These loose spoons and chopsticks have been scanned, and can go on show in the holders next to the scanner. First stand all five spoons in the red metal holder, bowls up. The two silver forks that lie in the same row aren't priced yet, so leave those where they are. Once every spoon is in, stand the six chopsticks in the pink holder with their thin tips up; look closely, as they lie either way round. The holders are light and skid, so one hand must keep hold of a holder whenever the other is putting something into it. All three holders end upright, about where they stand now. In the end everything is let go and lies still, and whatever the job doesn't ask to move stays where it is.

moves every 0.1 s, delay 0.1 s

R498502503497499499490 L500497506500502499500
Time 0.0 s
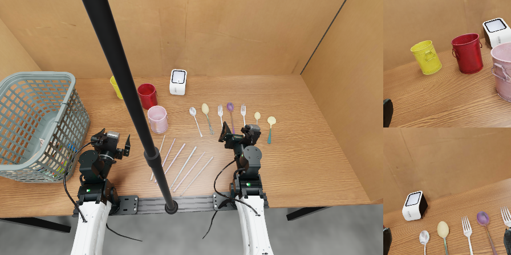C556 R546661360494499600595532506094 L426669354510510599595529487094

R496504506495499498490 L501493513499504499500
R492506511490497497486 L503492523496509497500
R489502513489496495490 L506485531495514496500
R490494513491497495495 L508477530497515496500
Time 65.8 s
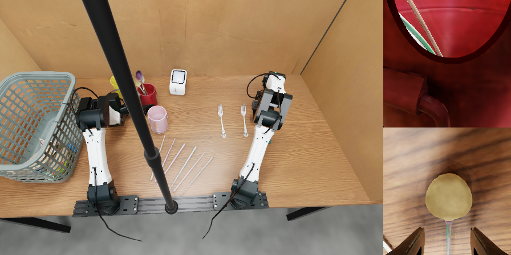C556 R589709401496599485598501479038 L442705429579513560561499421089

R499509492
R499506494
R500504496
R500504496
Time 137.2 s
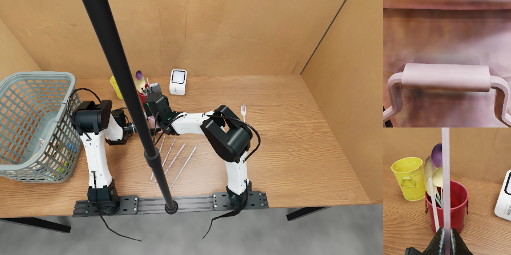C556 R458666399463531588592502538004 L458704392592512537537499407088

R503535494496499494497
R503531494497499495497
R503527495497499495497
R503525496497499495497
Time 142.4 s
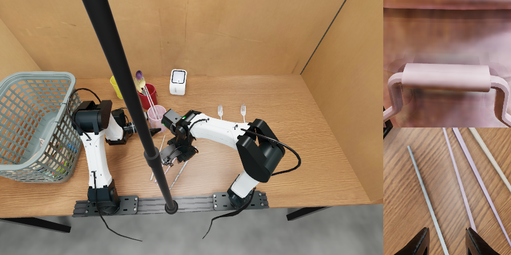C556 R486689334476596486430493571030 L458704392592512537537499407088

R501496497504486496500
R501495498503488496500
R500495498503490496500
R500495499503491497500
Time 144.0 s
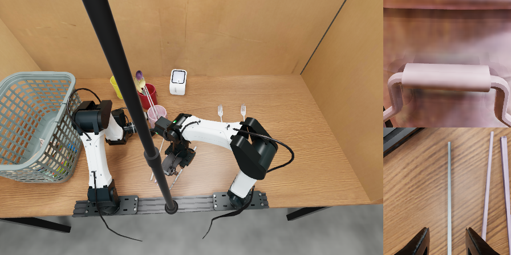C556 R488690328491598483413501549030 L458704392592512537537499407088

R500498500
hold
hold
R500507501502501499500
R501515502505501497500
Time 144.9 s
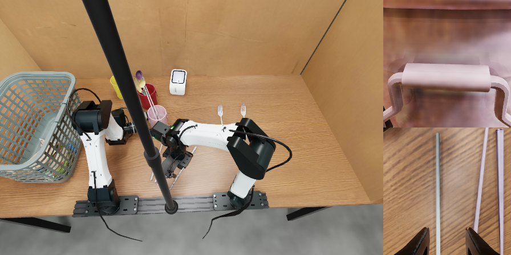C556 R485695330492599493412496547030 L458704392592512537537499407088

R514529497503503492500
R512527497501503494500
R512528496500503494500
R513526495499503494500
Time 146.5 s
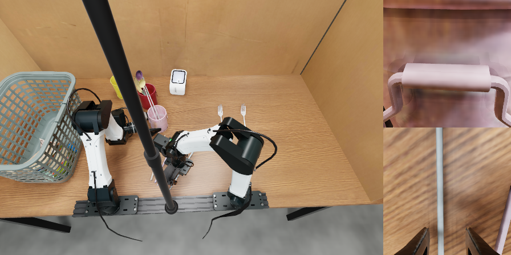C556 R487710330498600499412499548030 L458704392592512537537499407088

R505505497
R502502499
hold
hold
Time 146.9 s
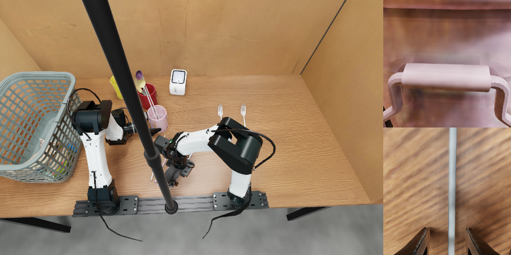C556 R489711329500600498413501549030 L458704392592512537537499407088

hold
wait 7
R501501500500500500470
R501501500500500499470
R503501499500500499492
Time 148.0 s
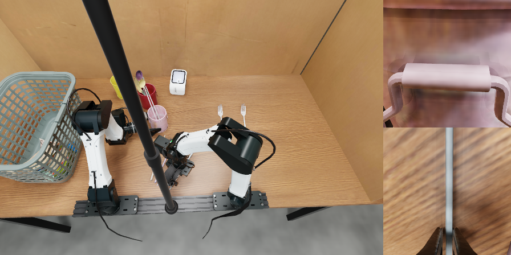C556 R489711329499600498413500549006 L458704392592512537537499407088

R502501499
R502501499
R502501499
R502496499
R502491499
R501477500
R499464501
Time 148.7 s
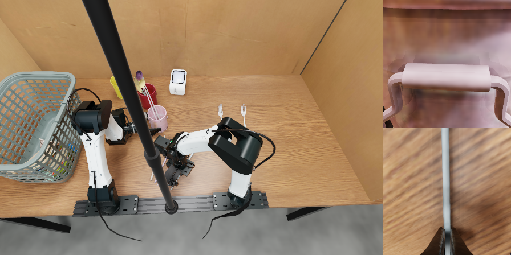C556 R490711328502600497413503549004 L458704392592512537537499407088

R489446506503500505497
R482433511505500508497
R482449510505500508497
R484469509504500508497
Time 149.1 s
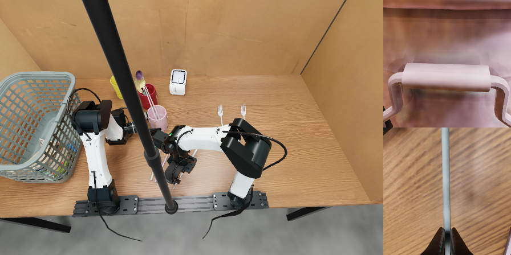C556 R491696328504600496413505550004 L458704392592512537537499407088

R490484506503500505497
R492487504502499504497
R492487505502499504497
R491487505502500504497
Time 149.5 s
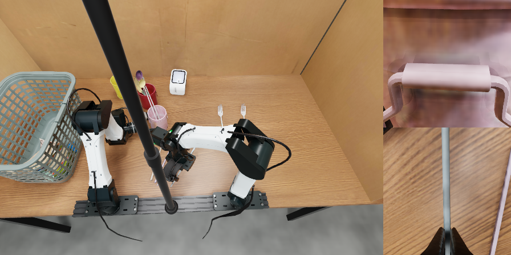C556 R491695328503600496413505550004 L458704392592512537537499407088

R492489505503500504497
R495492503502499503497
R498495501
R498498500
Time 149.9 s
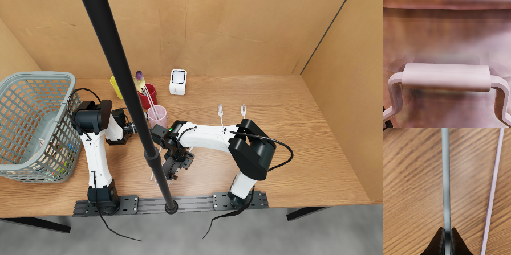C556 R489692329500600498413501550004 L458704392592512537537499407088

R499499500
hold
hold
hold
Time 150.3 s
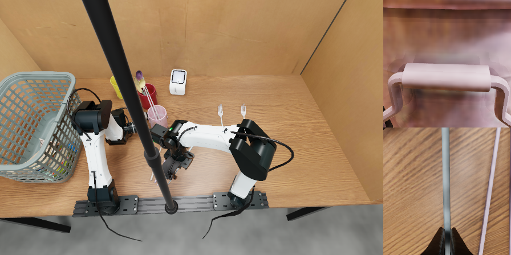C556 R489692329499600498413500550004 L458704392592512537537499407088

hold
R499498503500502502497
R497495506500504503497
R492489515500510508497
R489484523500515512497
R487480528499520515497
R484479529498522518497
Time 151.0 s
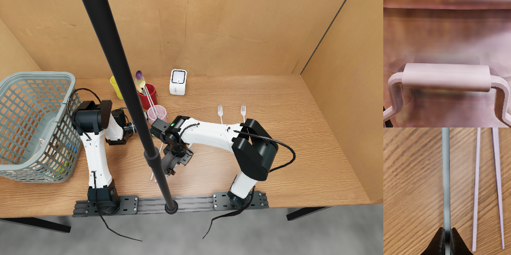C556 R487689334493600500417494556004 L458704392592512536537499407088

R482478528497523519497
R483478527496523519497
R483477527496523519497
R483477528496523519497
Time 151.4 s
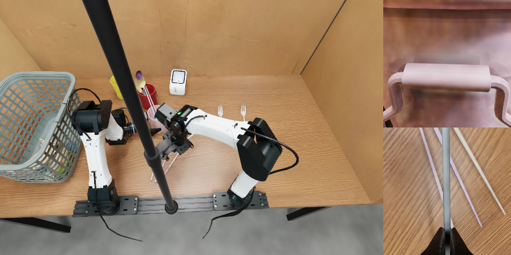C556 R482682344476597504433480572004 L458704392592512536537499407088

R483477528496524520497
R483476528496524520497
R484476528495524520497
R484475529495524520497
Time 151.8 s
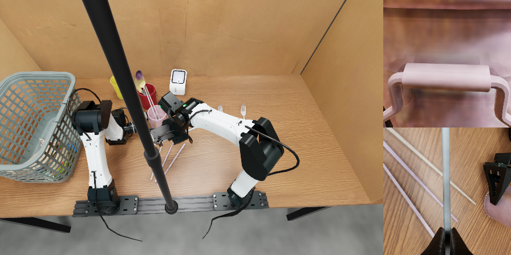C556 R476675354460591512455470584004 L458704392592512536537499407088

R484475529495524520497
R485476529495523520497
R485476530495523520497
R486477530494523520497
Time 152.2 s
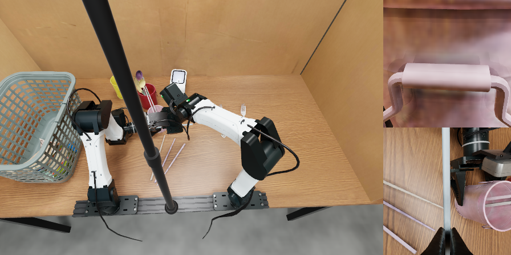C556 R470666365445580524485462591004 L458704392592512536537499407088

R486478531494524520497
R487481532493524519497
R488483533493524519497
R489486535493524518497
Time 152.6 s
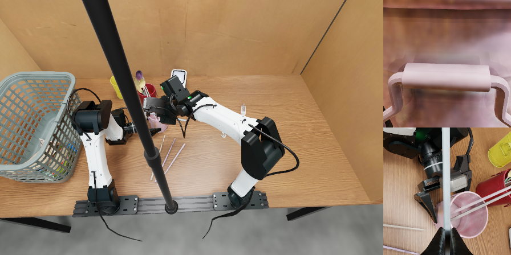C556 R465658372437569534508462592004 L458704392592512536537499407088

R491490537493525517497
R492491538493526517497
R493494539493526517497
R492496539494526518497
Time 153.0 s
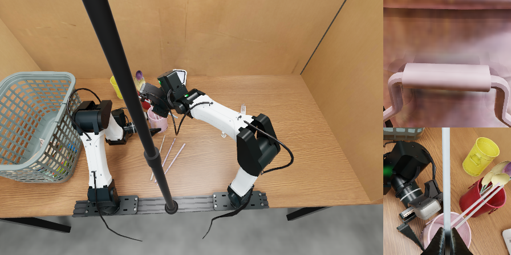C556 R460651381433558546534469589004 L458704392592512536537499407088

R492498538494526518497
R492499538494526517497
R491499537494525518497
R489497536495525518497
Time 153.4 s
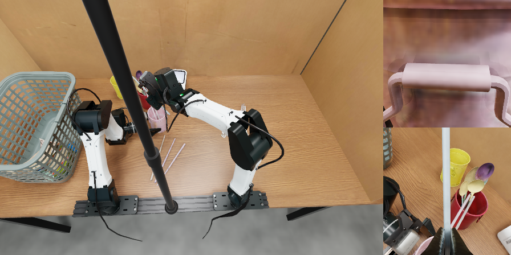C556 R457648392436547561559479578004 L458704392592512536537499407088

R490500534495524518497
R491502533496524517497
R497517523496520514497
R502530514497516511497
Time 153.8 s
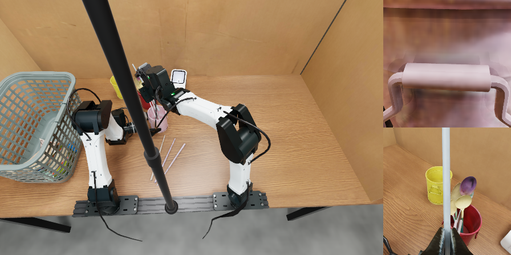C556 R452645402443536574578493562004 L458704392592512536537499407088

R508545503496511506497
R512564494493507500497
R512566491493505498497
R510558491494503498497
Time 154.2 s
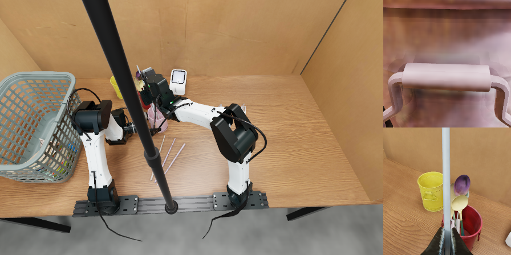C556 R453652402446531578582498557004 L458704392592512536537499407088

R508551492495503498497
R508548493495502498497
R507544494495502498497
R507541494495502497497
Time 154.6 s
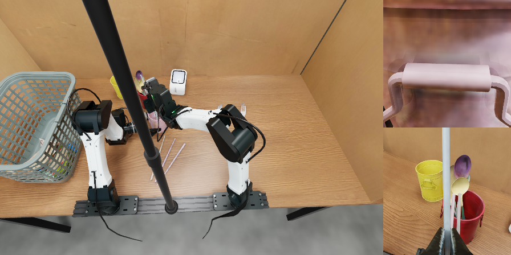C556 R455662399447531579583499556004 L458704392592512536537499407088

R506536495495502498497
R506534495496502498497
R506534496496502498497
R507535495496502497497
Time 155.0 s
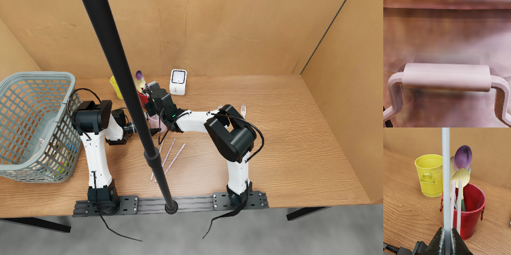C556 R455664399447531579583499556004 L458704392592512536537499407088

R507535495495502497497
R507533495495502498497
R506529496496502498497
R505527497496502498497
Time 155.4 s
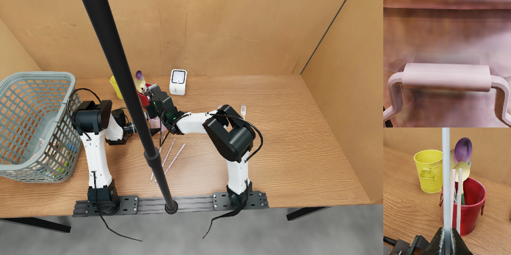C556 R456667398447532579583499556004 L458704392592512536537499407088

R505525497496502498497
R505525498496502498497
R505525498496502498497
R504521498496501498497
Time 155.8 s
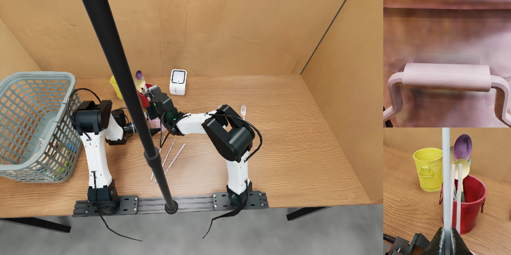C556 R456670397448533579583499555004 L458704392592512536537499407088

R503511499
R501502500
hold
hold
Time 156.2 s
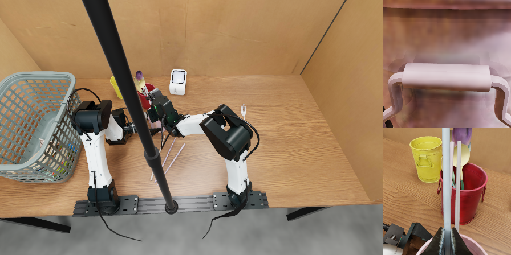C556 R457674397449536578584499555004 L458704392592512536537499407088

R501500500500500500517
R501500500500500500517
R501500500500500500511
hold
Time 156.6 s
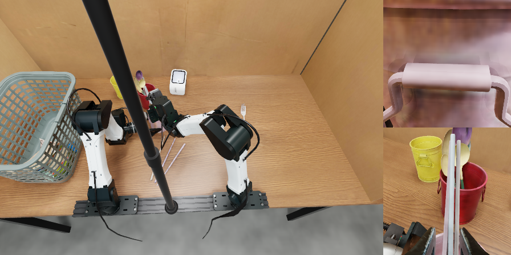C556 R457674397449536578584500555020 L458704392592512536537499407088

hold
hold
R503495495499500499500
R507490490498500499500
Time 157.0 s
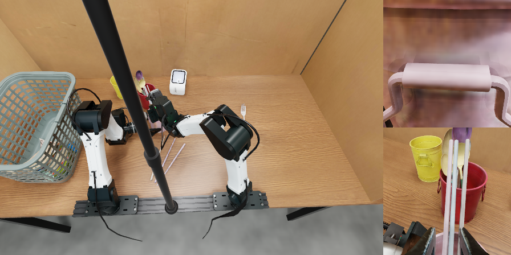C556 R457674397449536578584499555020 L458704392592512536537499407088

R512482479497498497500
R514468471498496497500
R510467470500490495500
R504475472501484493500
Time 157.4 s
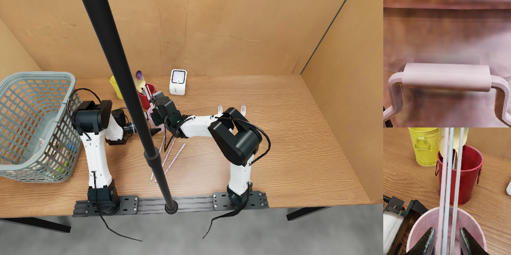C556 R463673391451545575583497555020 L458704392592512536537499407088

R501491473501479490500
R499500473501475488500
R499501472502473488500
R500498474503473488500
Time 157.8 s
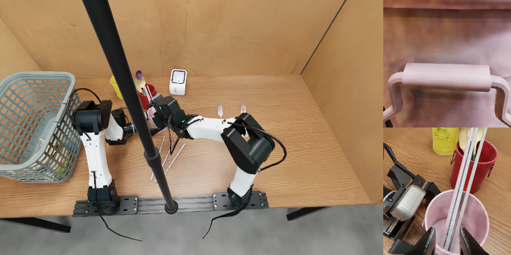C556 R464672382444552565571490569020 L458704392592512536537499407088

R501497475503473488500
R500496475504473489500
R500496475504472489500
R500495475504472490500
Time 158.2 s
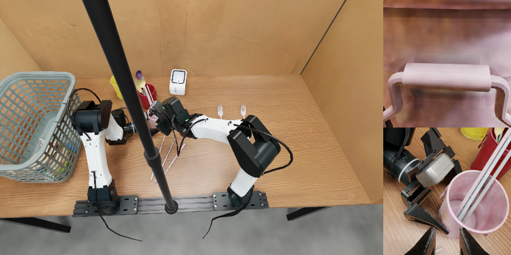C556 R466677374439563548548481586020 L458704392592512536537499407088

R500494476504472490500
R499490478505472492500
R497486480506472493500
R495481483506472494500
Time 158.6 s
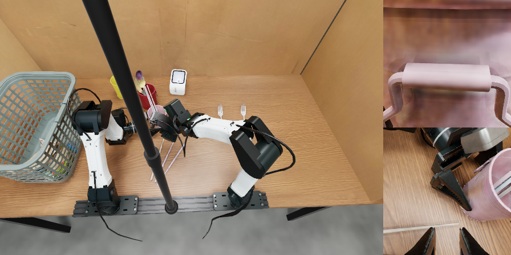C556 R469683366441574531525480595020 L458704392592512536537499407088

R494479484507472495500
R493480485507472495500
R494484483506472494500
R494487483505472494500
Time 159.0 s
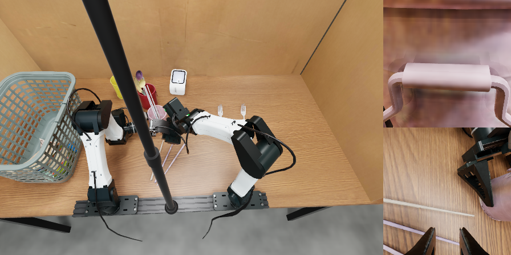C556 R471683359445582517499479598020 L458704392592512536537499407088

R493491482504472494500
R492495480503472493500
R491495478503471493500
R492495479503472493500
